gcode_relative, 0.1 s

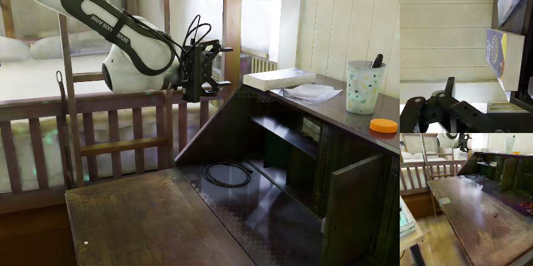R 793 126 324, 99 -12 -2, -2 -1 -100, 88. Camera 93 -718 543, 54 76 -35, 82 -58 0

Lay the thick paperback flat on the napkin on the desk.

G91 G1 X0.1 Y0.1 Z-0.5 A0.0 B0.0 C0.0 S87.7
